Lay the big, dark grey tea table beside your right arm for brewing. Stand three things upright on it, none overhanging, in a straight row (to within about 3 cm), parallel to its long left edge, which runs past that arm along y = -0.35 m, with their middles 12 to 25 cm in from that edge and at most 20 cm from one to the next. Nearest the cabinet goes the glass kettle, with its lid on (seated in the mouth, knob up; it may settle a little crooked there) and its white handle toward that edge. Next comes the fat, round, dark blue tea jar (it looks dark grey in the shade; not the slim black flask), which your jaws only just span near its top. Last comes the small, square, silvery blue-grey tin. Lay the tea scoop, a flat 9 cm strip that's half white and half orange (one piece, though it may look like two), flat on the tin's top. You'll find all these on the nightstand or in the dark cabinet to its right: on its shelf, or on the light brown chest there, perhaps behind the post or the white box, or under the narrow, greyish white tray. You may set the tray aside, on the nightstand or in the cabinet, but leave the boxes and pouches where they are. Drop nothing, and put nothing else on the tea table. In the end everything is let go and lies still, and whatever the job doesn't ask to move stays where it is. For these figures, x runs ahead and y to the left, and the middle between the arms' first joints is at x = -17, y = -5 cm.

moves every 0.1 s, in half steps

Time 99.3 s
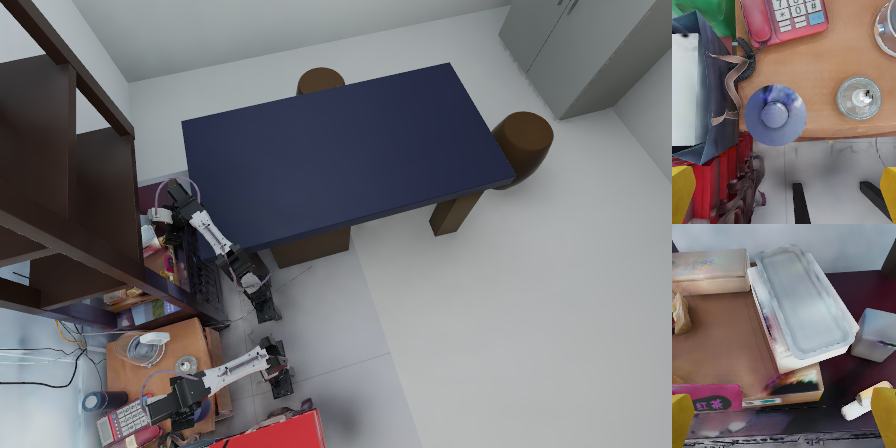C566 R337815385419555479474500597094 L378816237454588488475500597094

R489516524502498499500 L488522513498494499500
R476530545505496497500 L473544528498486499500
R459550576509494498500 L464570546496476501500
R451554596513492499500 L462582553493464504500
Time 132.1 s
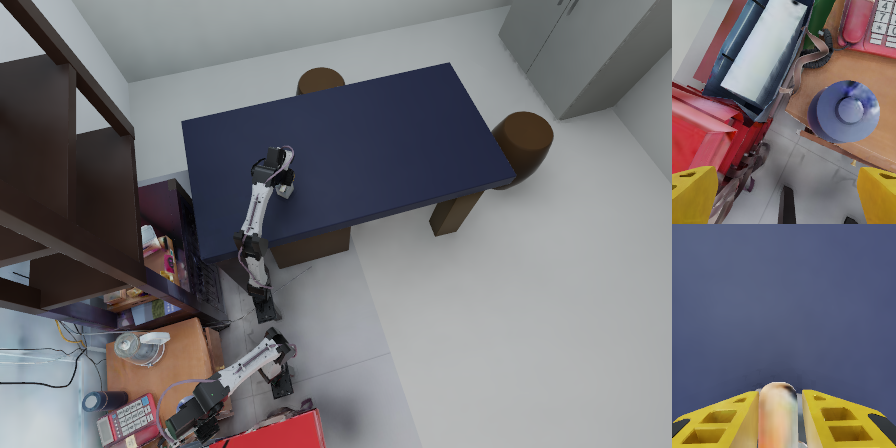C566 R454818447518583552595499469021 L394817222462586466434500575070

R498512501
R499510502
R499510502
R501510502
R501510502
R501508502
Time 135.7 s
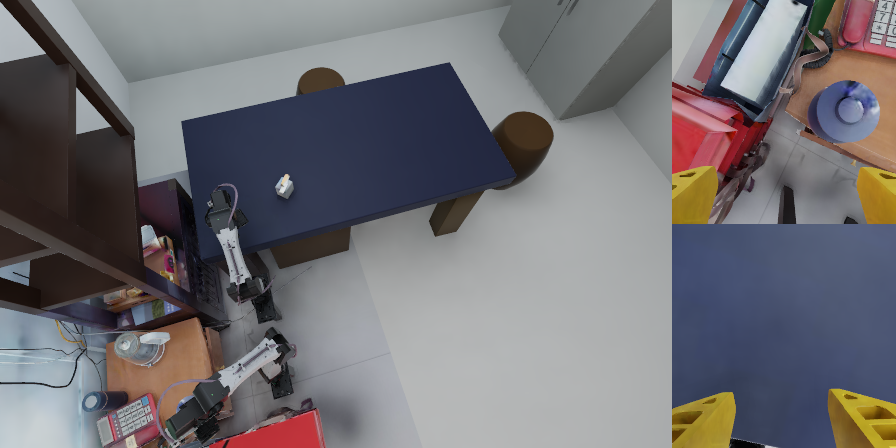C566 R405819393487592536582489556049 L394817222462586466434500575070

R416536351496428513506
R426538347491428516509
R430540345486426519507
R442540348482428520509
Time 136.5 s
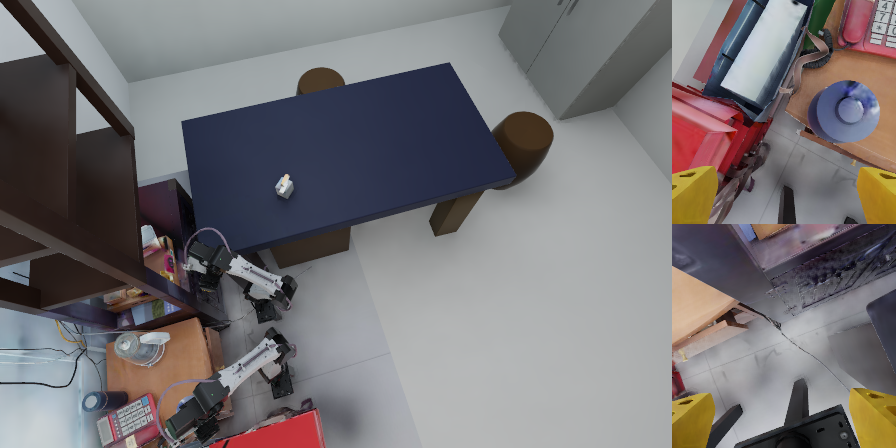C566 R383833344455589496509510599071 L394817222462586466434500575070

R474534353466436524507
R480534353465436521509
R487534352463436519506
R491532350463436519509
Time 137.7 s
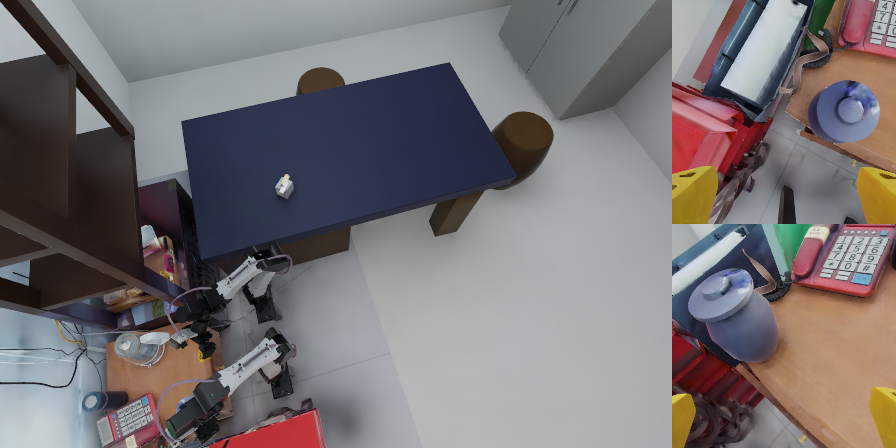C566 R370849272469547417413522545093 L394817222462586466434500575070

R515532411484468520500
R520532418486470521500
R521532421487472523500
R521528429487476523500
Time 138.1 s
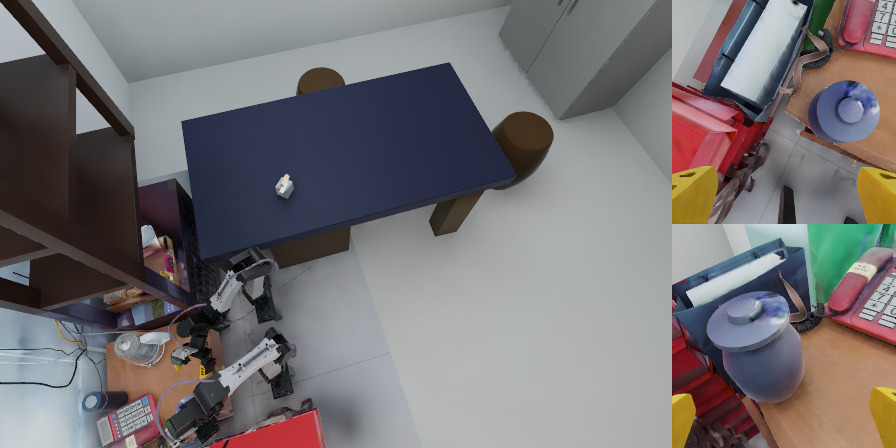C566 R370852257477533408405513529093 L394817222462586466434500575070

R520526437488480521500
R519524447490484520500
R519522456493486519500
R516518465493490517500
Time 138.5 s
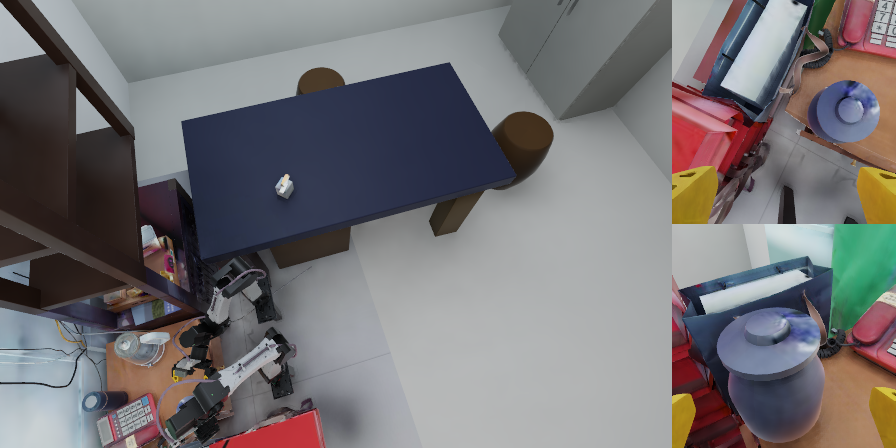C566 R372855247482523404402504519093 L394817222462586466434500575070

R513514470494492515500
R509508484497496512500
R506504493500498506500
R503496497498500506500
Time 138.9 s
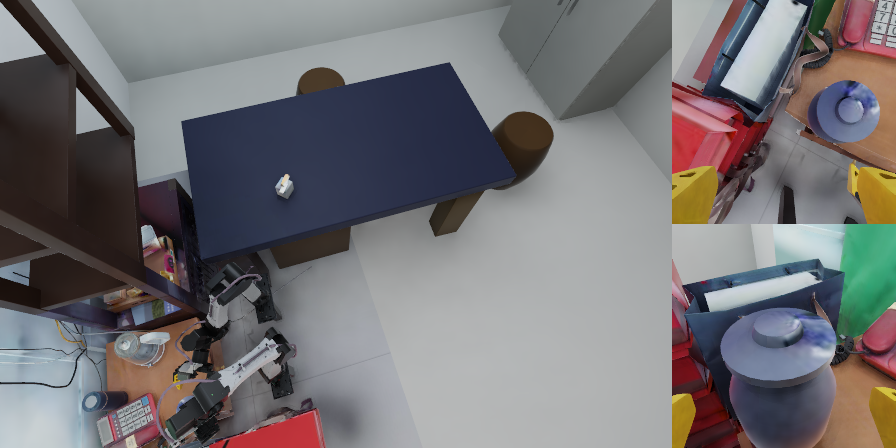C566 R373858245484522404401501516093 L394817222462586466434500575070

R502494499
R502494499
R502494499
R504496499
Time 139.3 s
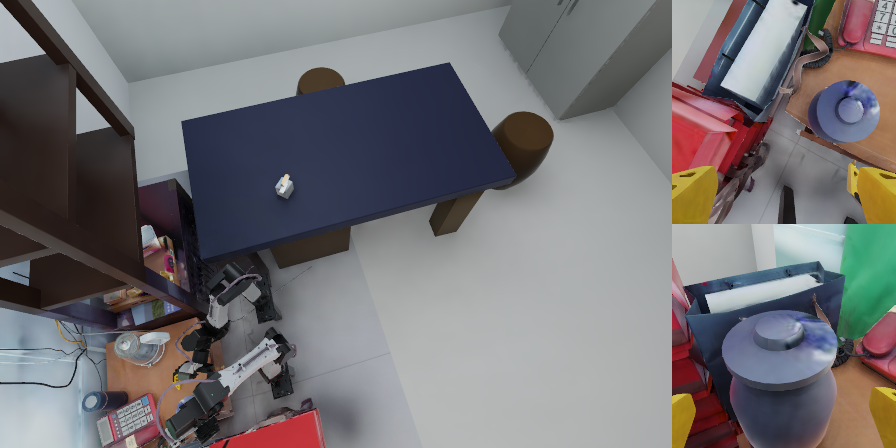C566 R373857244485521403401500516093 L394817222462586466434500575070

hold
hold
hold
hold
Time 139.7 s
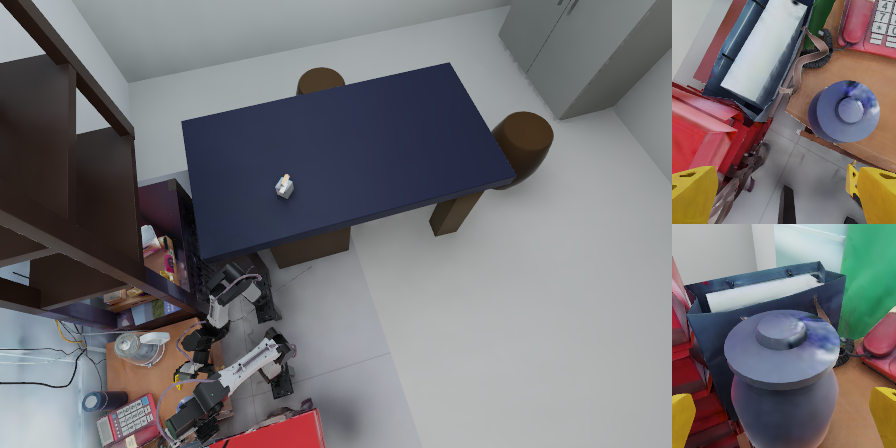C566 R374857244484521403401499516093 L394817222462586466434500575070

hold
R500496500
R497498480
R493502458
R488506442
R478504433
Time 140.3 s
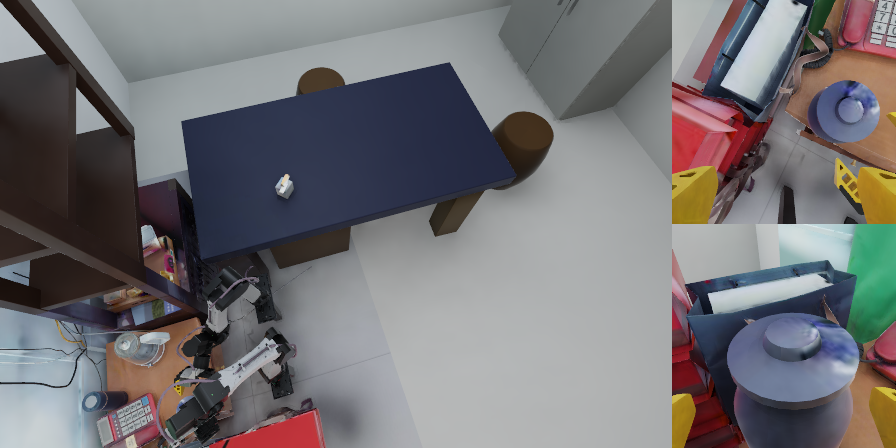C566 R374859239486521403401499514093 L394817222462586466434500575070

R476498439
R479496444
R480498455
R484498460
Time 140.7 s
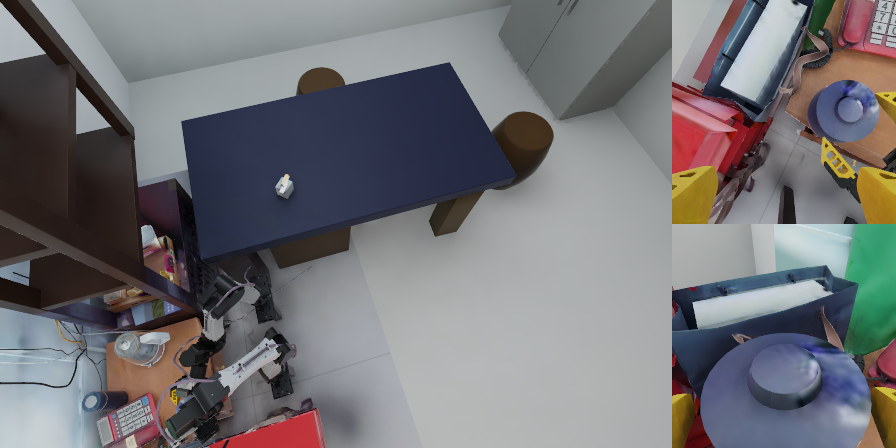C566 R372859232484521404401497516093 L394817222462586466434500575070

R487498471
R491496481
R492494485
R492496485
R491494487
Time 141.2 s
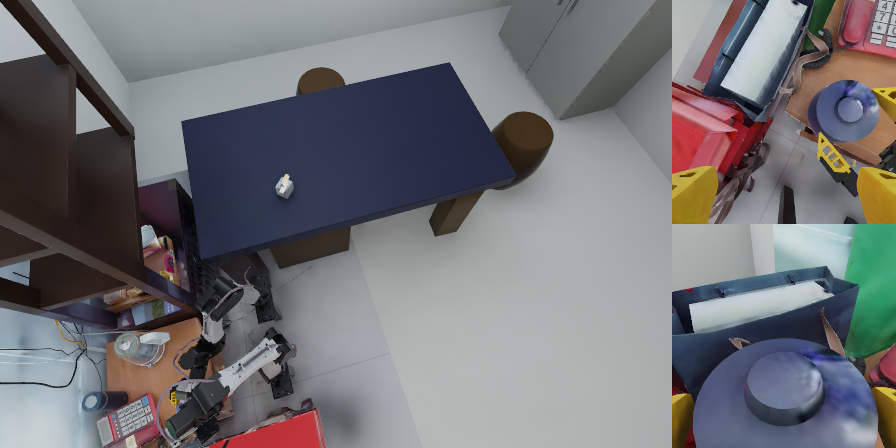C566 R372859230484521404401497516093 L394817222462586466434500575070

R491496487
R495498490499500498491
R497500495499500498491
R499500498501500498483
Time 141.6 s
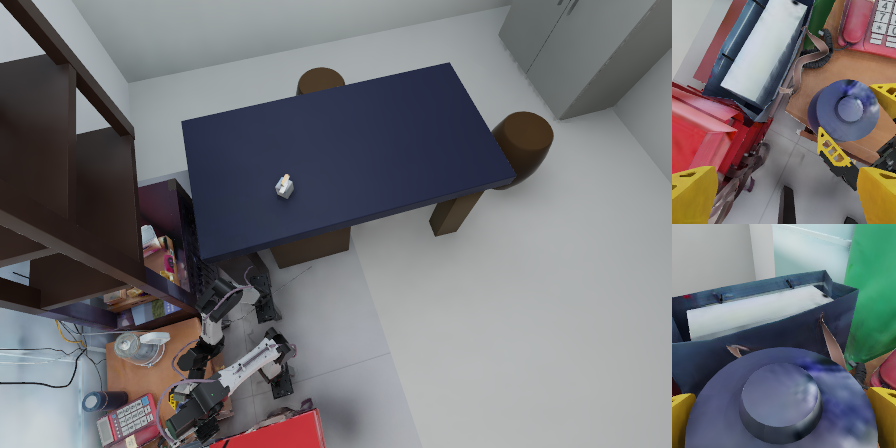C566 R371859229484520403401498516089 L394817222462586466434500575070

R499500498500500500491
R498500499500500500491
R500490500500500500491
R500478500
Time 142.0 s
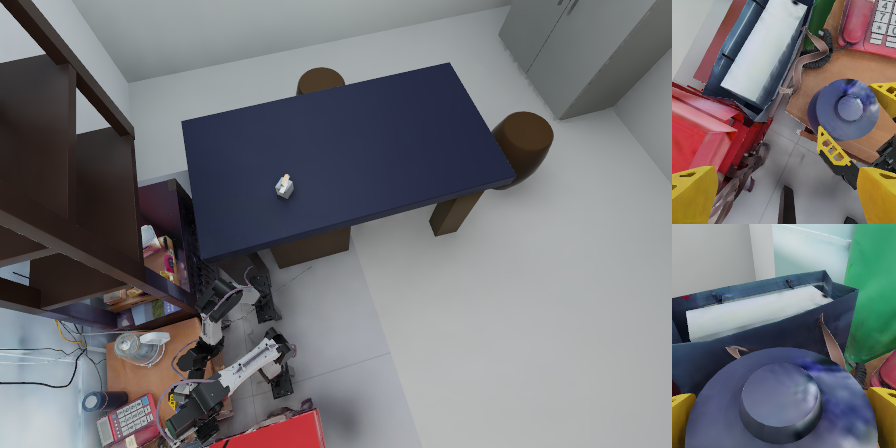C566 R371859228484520403401498516089 L394817222462586466434500575070

R500468500
R501458502
R503458505
R503460505493500504490
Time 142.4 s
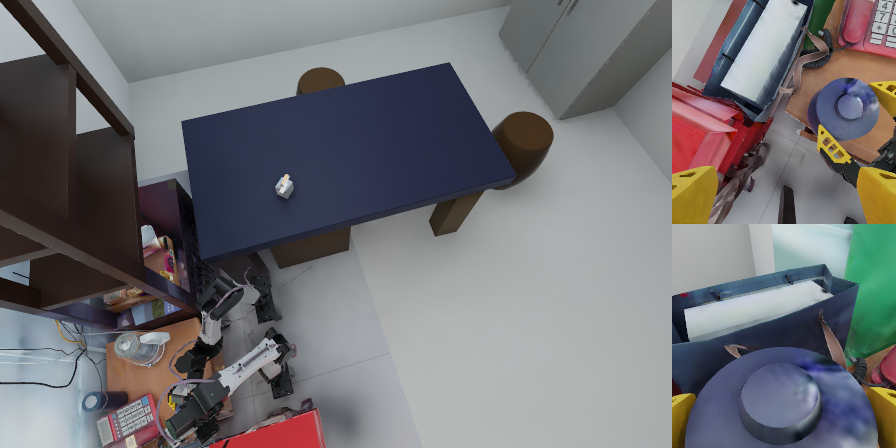C566 R370859228484524404401500516089 L394817222462586466434500575070

R503460503493500504490
R503460503493500504490
R503460503492500506490
R503460503492500506490
R502462501492498506490
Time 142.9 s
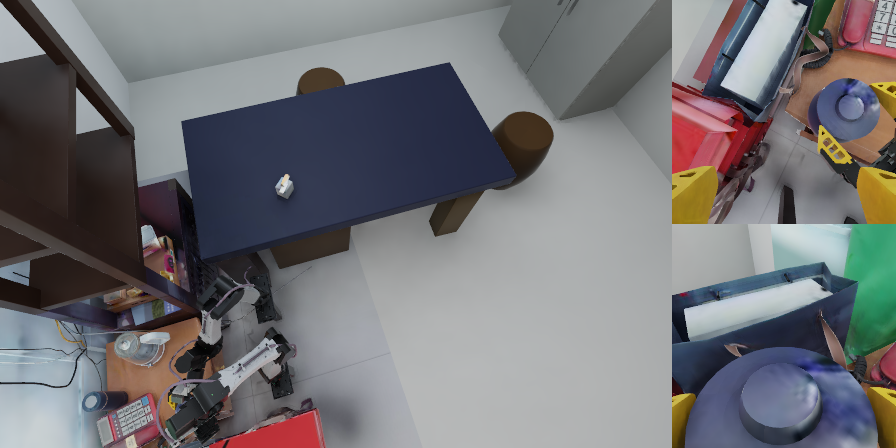C566 R371858229484525405401501517089 L394817222462586466434500575070

R502462501490498505490
R502468501492498506490
R502478501494498505490
R502488499
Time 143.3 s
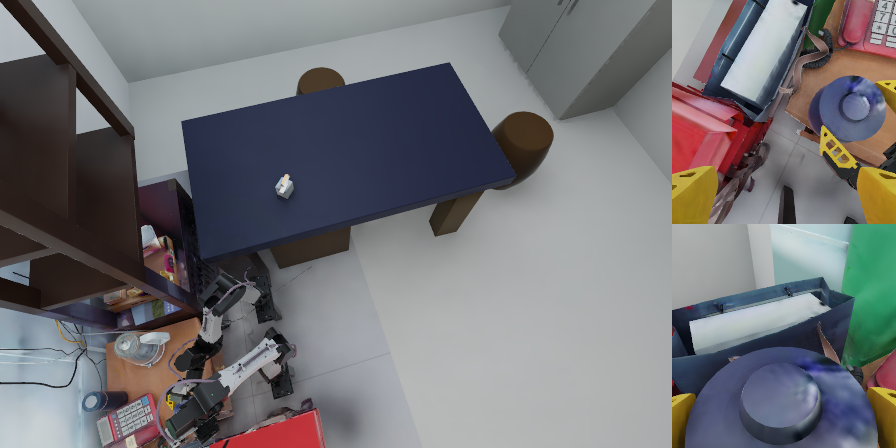C566 R371854229483522404401500517089 L394817222462586466434500575070

R502496499
hold
hold
hold
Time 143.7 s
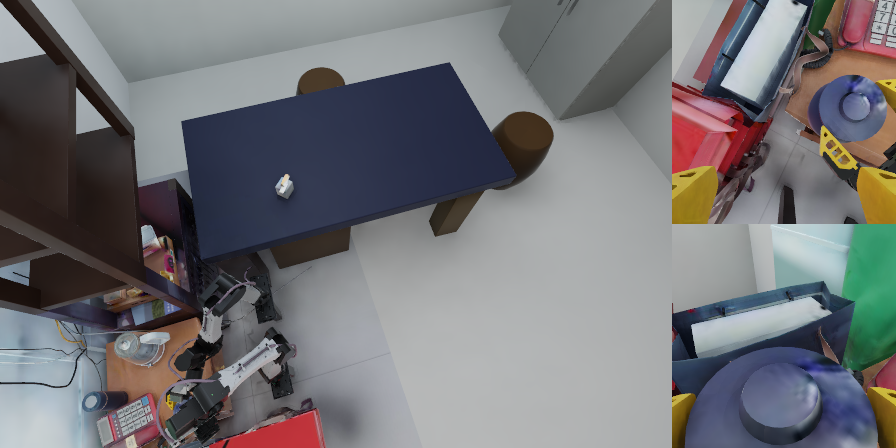C566 R371854228484521404401499517089 L394817222462586466434500575070

hold
hold
R497490516500514500490
R495478530501526498490
R493458552501546498490
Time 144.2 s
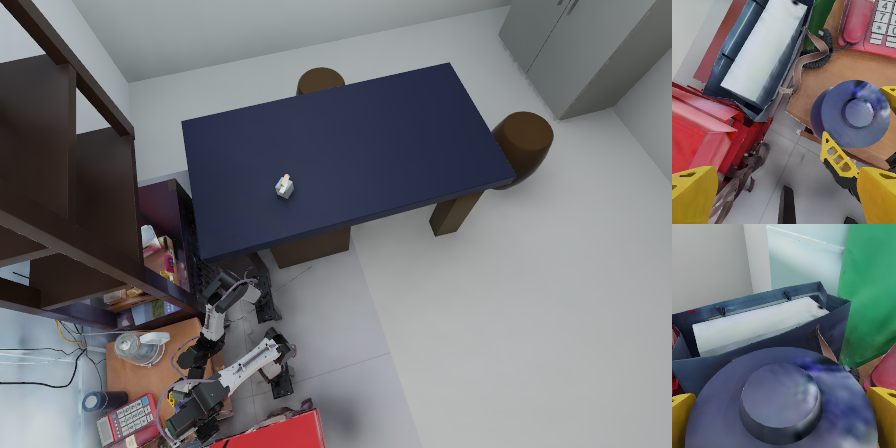C566 R372853230481521404402499519089 L394817222462586466434500575070

R487446567499560496490
R480440582499572496490
R472440590499580496490
R469440601499586496490
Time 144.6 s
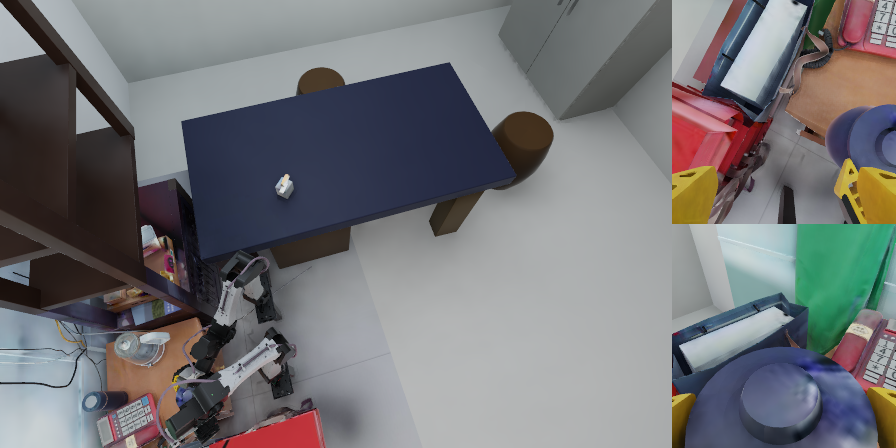C566 R375841242455522414411499546089 L394817222462586466434500575070

R468440610497588497490
R469438620497590497490
R472434627497592497490
R474426632496590499490
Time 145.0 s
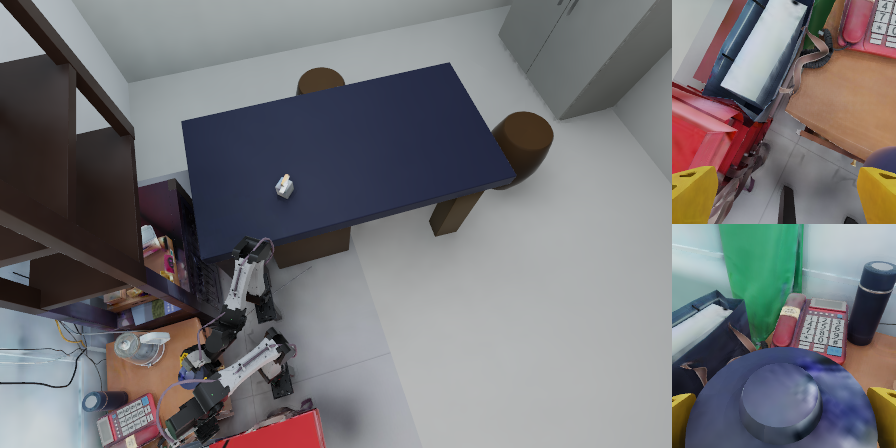C566 R377835256431527433429497571089 L394817222462586466434500575070

R477402631489588503490
R479390629484582506490
R482396628481576507490
R483410622483568508490
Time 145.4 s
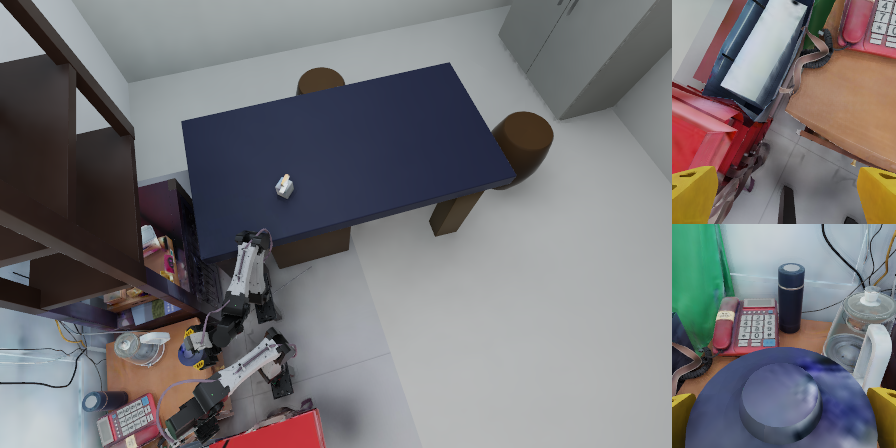C566 R377825275414530459455495589089 L394817222462586466434500575070

R486420619485562510490
R488426613485558510490
R489426611484554512490
R487426609484550512490
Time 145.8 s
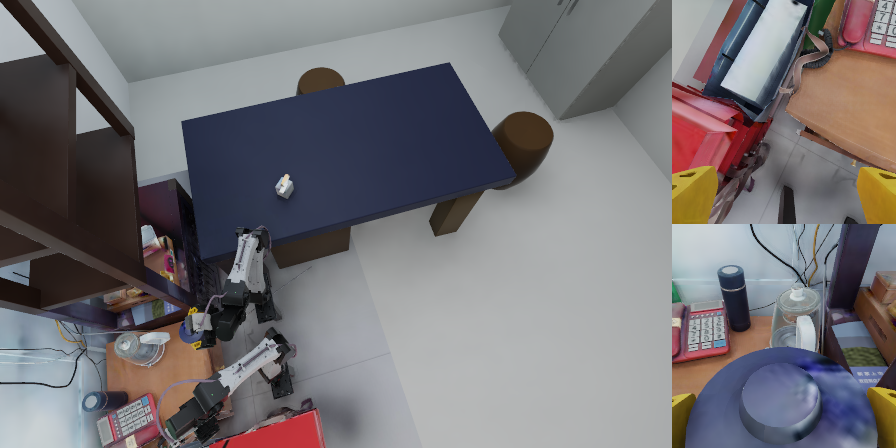C566 R378817294408533480477493597089 L394817222462586466434500575070

R487426609483548514490
R486426621485548515490
R483424630487552515490
R480420648490562520490
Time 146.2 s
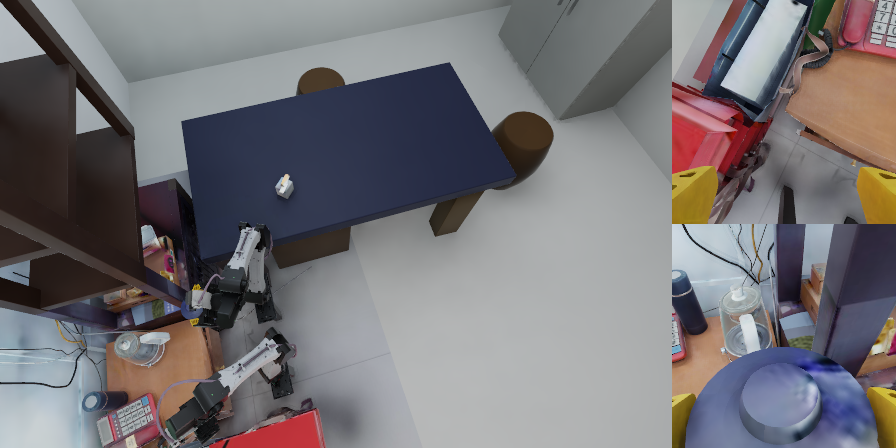C566 R378810315407537497495495600089 L394817222462586466434500575070

R477418660493572525490
R482418657497580530490
R488422655510584530490
R498430643522586525490
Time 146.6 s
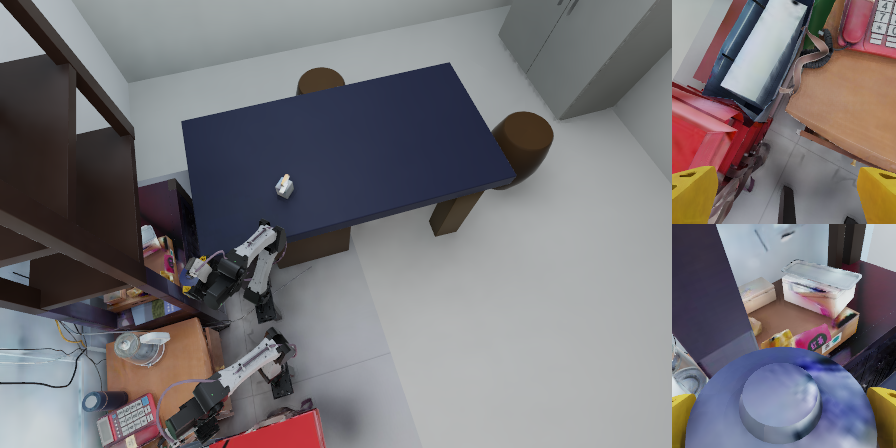C566 R377802340411533532536508593089 L394817222462586466434500575070

R508434638528586519490
R520440633533586508490
R530446627534584499490
R538454621532582490490
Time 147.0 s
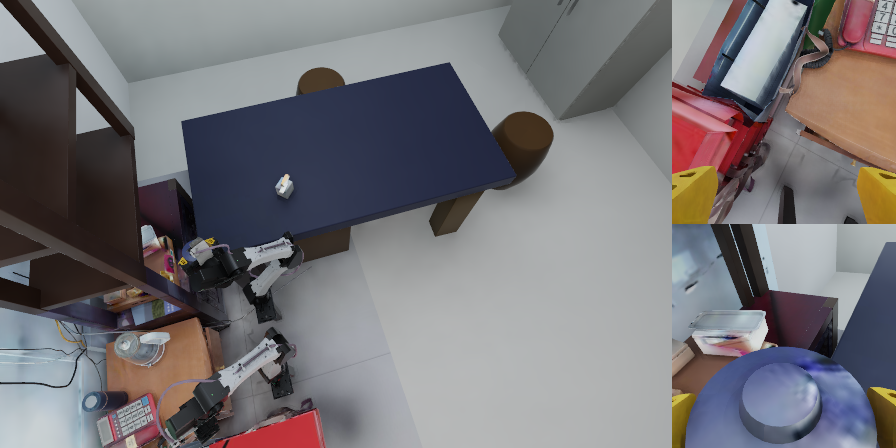C566 R379796358428527564569512572089 L394817222462586466434500575070

R542460614527580487490
R545470609522576481490
R545476605516574480490
R546484607512572474490
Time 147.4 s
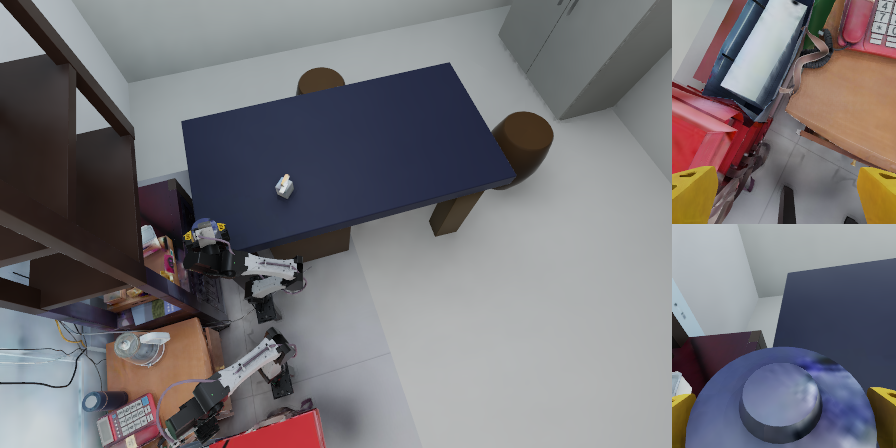C566 R388790378466522591594512532089 L394817222462586466434500575070

R548492608508568473490
R550498614503566474490
R555506618499562475490
R562518630495560474490
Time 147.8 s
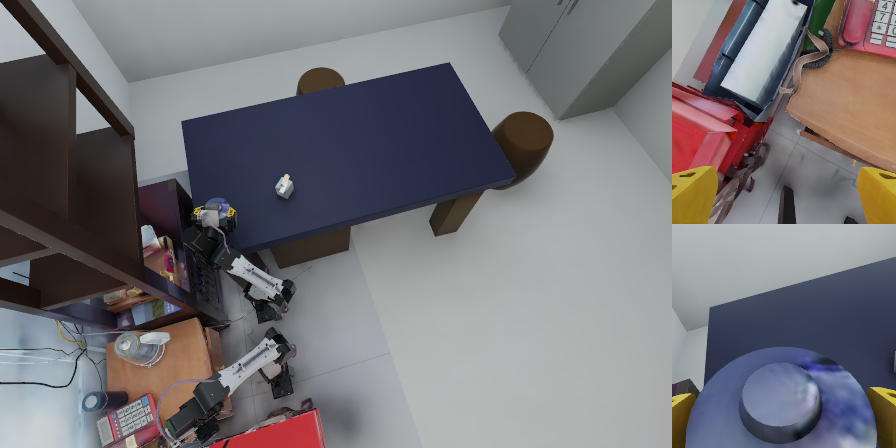C566 R399786396503519598599511495089 L394817222462586466434500575070

R568526638492556477490
R569538637490548478490
R568548630487540480490
R563554614489530482490
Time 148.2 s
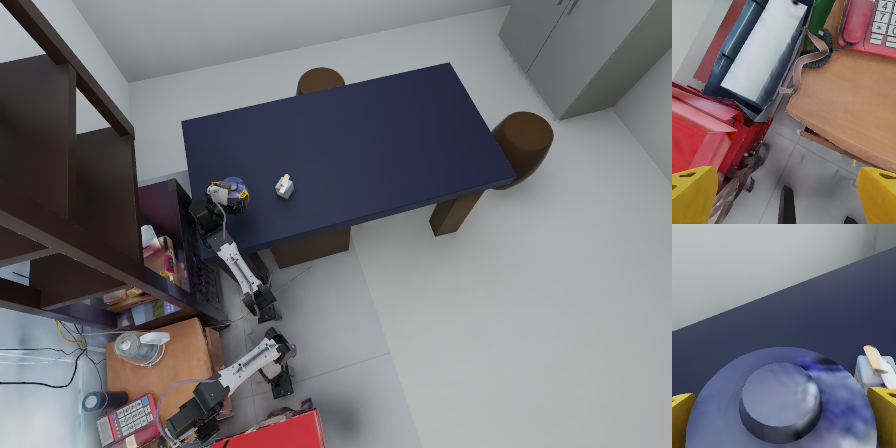C566 R410787418531517594594508468089 L394817222462586466434500575070

R558562602488524484490
R538576569485516485490
R520586545485510487490
R509582526486506490490
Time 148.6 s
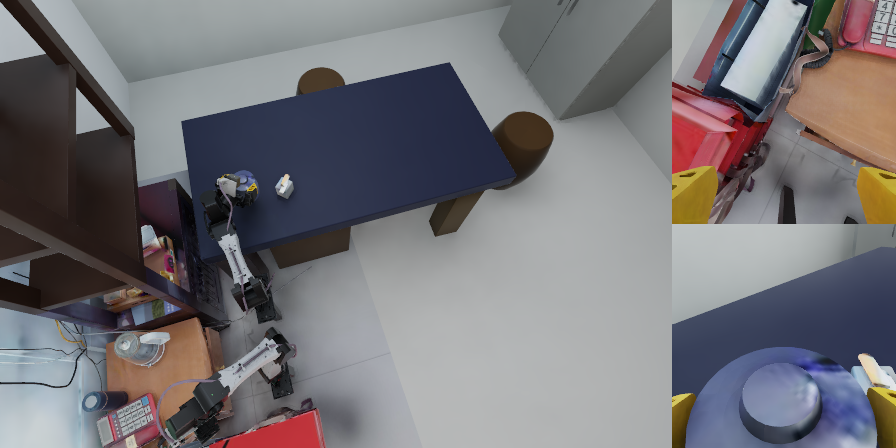C566 R416796428537517591592504462089 L394817222462586466434500575070

R510570517490506493490
R511548512492508493490
R514530508492510493490
R515518506493510494490
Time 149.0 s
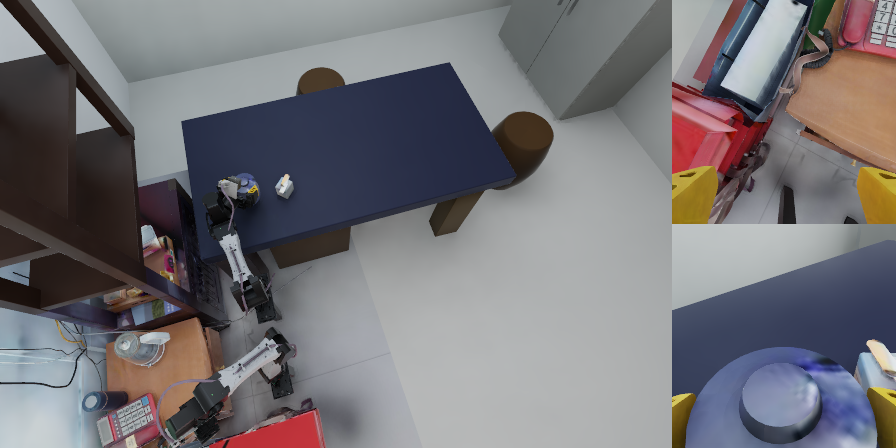C566 R415801429536518591593503463089 L394817222462586466434500575070

R515514504495510496490
R515514506495510496490
R515514506495510496490
R515514506495510494490
R511512505495508496490
R508508502497506497490
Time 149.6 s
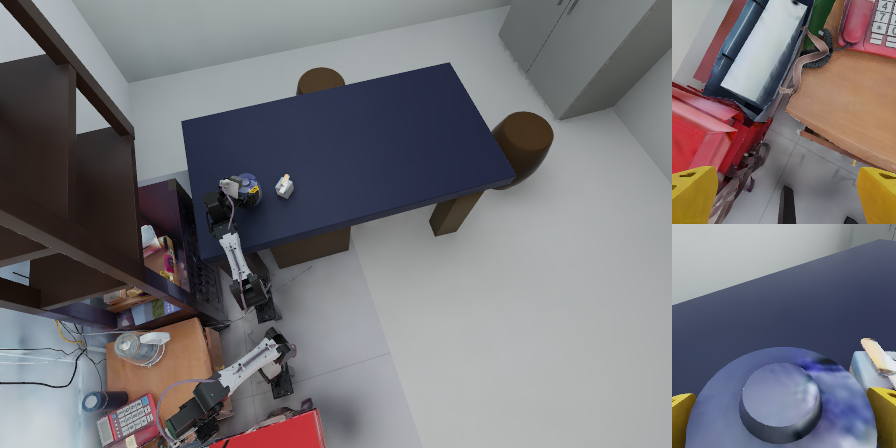C566 R416802430539519590592501460089 L394817222462586466434500575070

R504504499
R502504501
R502504501
hold
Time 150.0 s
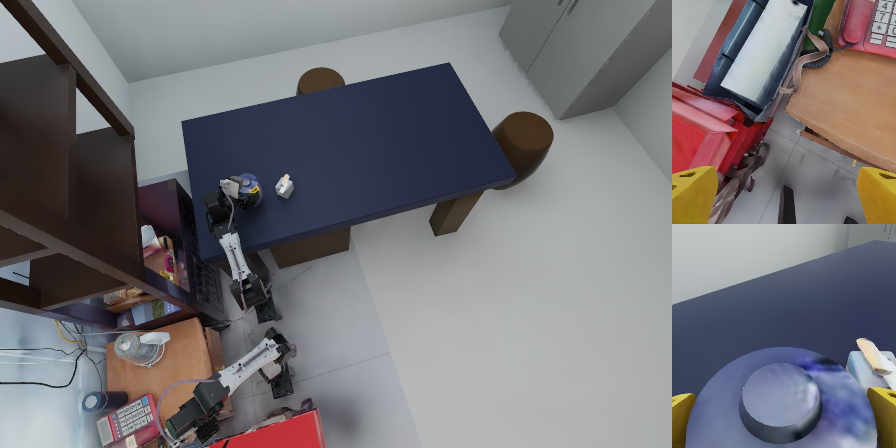C566 R417802429540519589591501459089 L394817222462586466434500575070

hold
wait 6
R499502502498500499514
R499502502498500499506
hold
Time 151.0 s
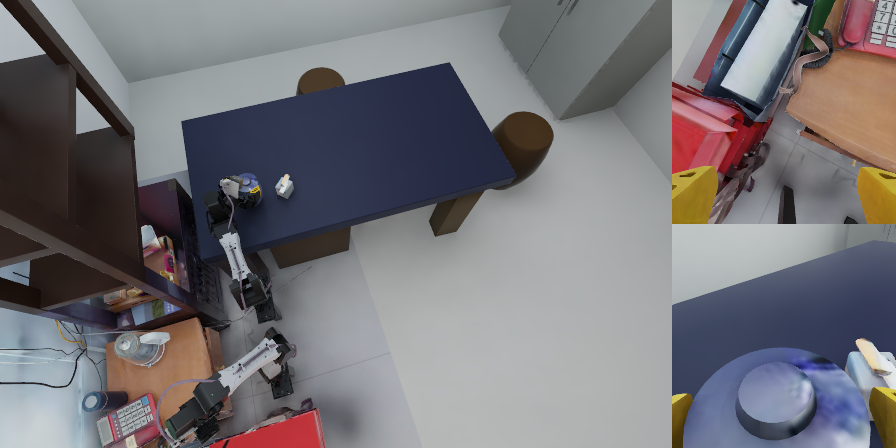C566 R417802430541519589591500458093 L394817222462586466434500575070

R498504499
R498504499
hold
R494492492
R492480485
R489468482
